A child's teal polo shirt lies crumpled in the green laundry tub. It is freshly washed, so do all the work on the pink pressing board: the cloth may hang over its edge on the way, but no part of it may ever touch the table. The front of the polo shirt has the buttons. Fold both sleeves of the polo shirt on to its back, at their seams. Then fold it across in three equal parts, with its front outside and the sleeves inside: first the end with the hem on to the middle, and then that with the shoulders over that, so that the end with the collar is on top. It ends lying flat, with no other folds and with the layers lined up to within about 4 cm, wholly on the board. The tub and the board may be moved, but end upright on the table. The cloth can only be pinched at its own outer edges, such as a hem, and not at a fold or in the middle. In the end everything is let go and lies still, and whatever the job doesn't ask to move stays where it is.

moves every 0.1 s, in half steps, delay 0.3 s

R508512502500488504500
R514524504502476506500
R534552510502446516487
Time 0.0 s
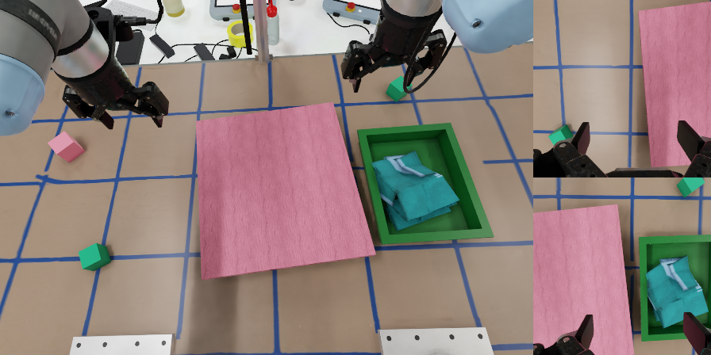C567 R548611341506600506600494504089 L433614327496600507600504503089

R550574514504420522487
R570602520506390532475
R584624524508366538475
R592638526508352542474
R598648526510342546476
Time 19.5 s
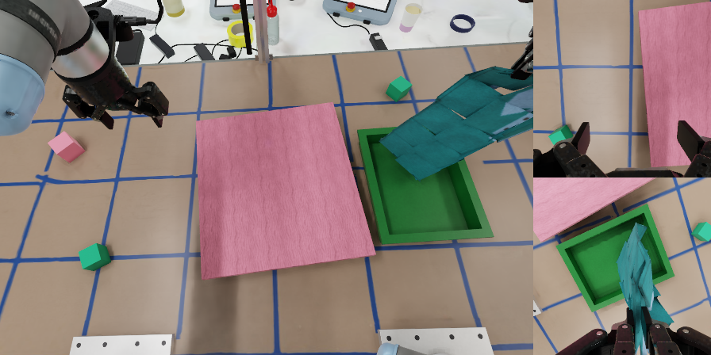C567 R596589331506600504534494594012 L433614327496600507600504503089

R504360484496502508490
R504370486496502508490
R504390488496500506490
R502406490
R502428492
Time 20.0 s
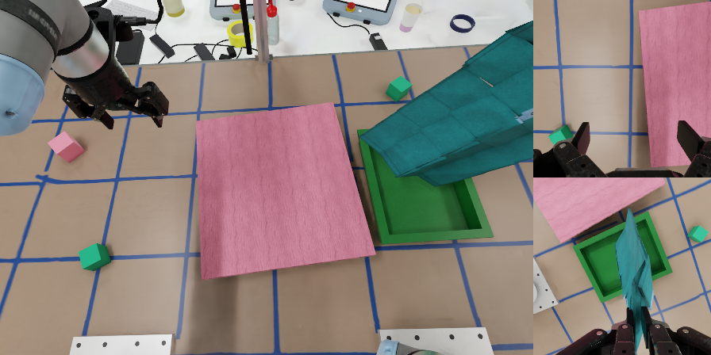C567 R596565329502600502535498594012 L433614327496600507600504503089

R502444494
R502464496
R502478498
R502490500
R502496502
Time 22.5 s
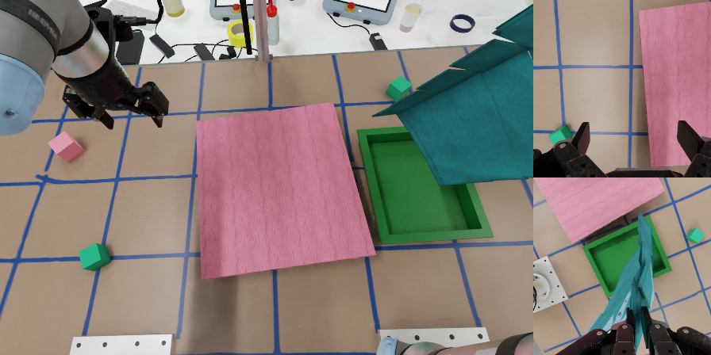C567 R597552328501600500534500594012 L433614327496600507600504503089

hold
hold
hold
hold
hold
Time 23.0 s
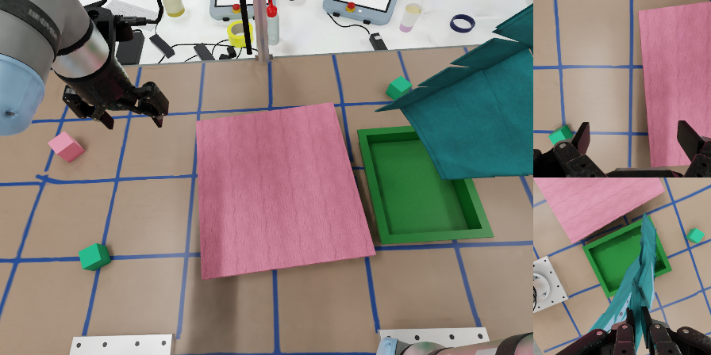C567 R597552328501600500534500594012 L433614327496600507600504503089

hold
hold
hold
hold
hold
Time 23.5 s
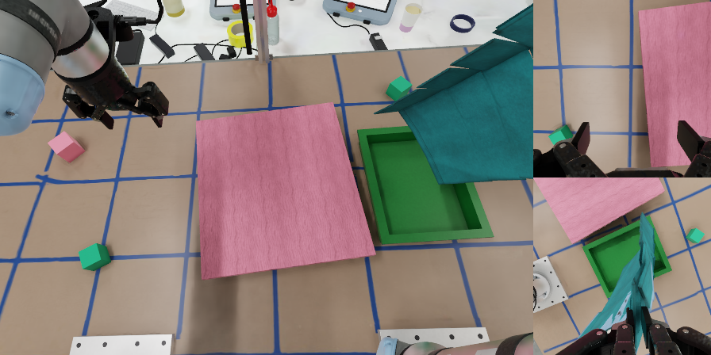C567 R597552328501600500534500594012 L433614327496600507600504503089

hold
hold
hold
hold
hold
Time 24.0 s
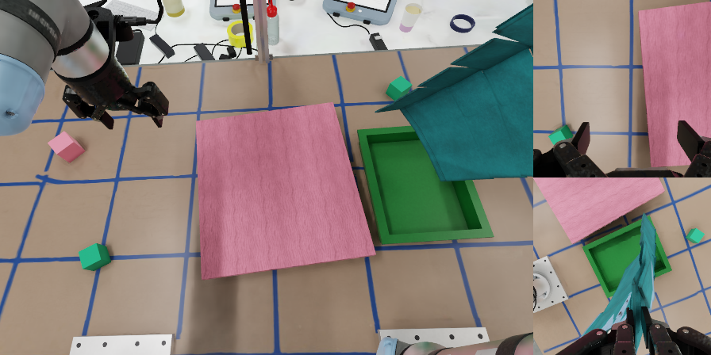C567 R597552328501600500534500594012 L433614327496600507600504503089

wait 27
R496500498500506502490 L502496498498496498500
R492500496500510502490 L502494496498494498500
R482498494500520502490 L506486494496486494500
R474498490500528502490 L508480492494482492500
R462498486500540500490 L510472488490472488495
R452498484500550500490 L514466486486466484495
R440498480500562500490 L516456482484456480492
R430498478500572500490 L520448478480450478490
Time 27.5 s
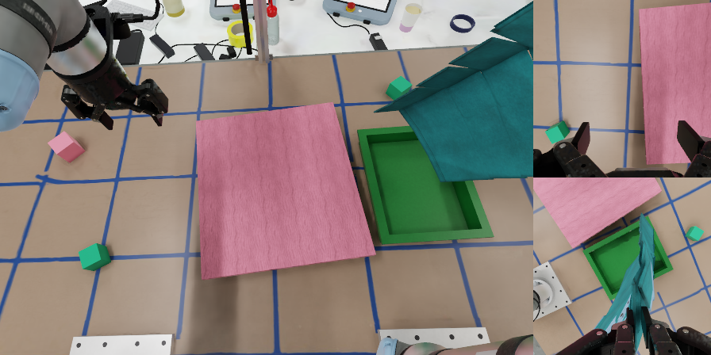C567 R595552327500600500541500591012 L434613326497600506600502507089

R418496474500586500490 L524438474478440474492
R408496470500596500490 L526430470474434472493
R398494466500608500490 L530422466472426468491
R392494464500616500490 L532418464470420466493
R386494462500620500490 L534414464468416464491
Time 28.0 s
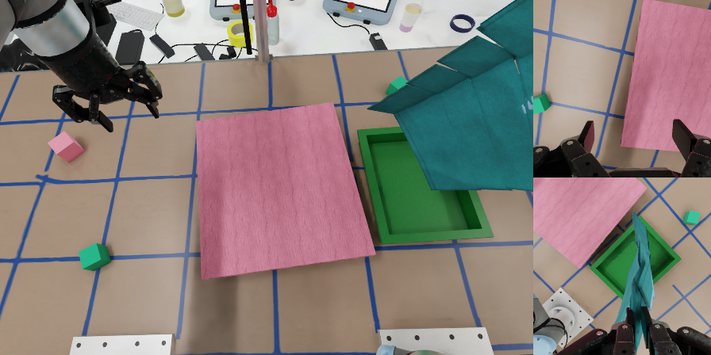C567 R586551324500600500569500573012 L436606323507600498595494530080

R384494460500624500490 L534410464468414462491
R382494460500626502490 L536408464468412462490
R382496458500626502490 L536406464468412462491
R384496460500622502490 L534406464468414464490
R386496460500620500490 L534410464468418464491
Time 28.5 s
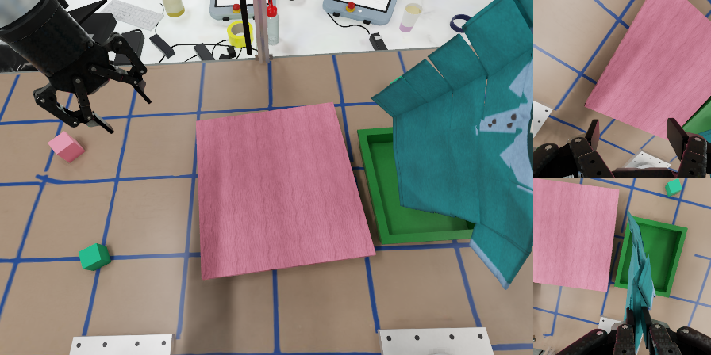C567 R570550319500600500598500521012 L441594318528596489573486567070

R394496464500610500490 L530416468470424466492
R402496466500604500490 L528422470474428468492
R414496472500592500490 L524430474476436472494
R424498476498582500490 L522438476480444476494
R436498480498568500490 L520450480482452480495
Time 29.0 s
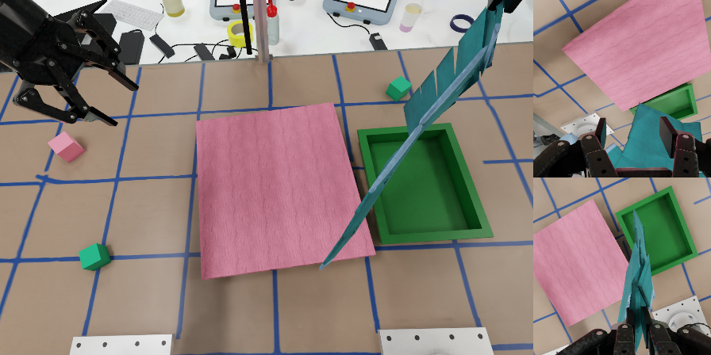C567 R552549313500600501591500460012 L446581313549587491535489593058

R446498484498558500490 L516456482486460482500
R456500488500544500490 L512466486488468486500
R466500490500536500490 L510474490490476488500
R478502494500524500490 L506482492494484492500
R486502496500514500490 L504490496496490496500
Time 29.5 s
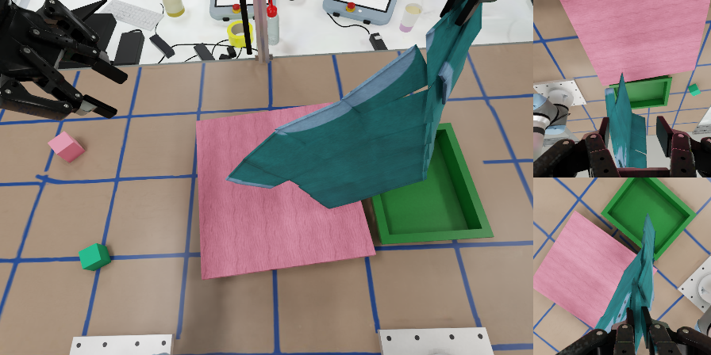C567 R541549309500600500568500426012 L450572309561579499506497600051

R492502500500508500490 L502494498498494498500
R496502502 L502496498
hold
hold
hold
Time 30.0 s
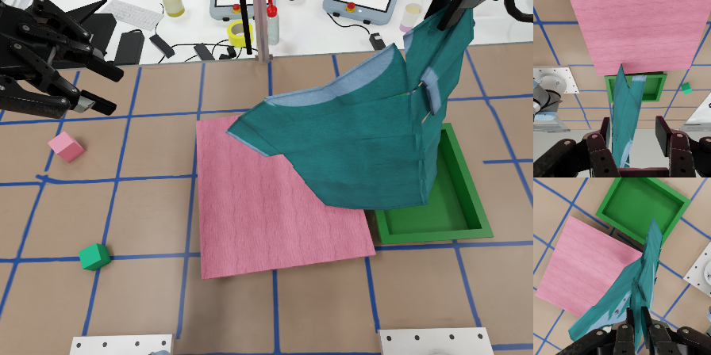C567 R538549308500600500558500419012 L450570308564577501498500600051

hold
hold
hold
hold
hold
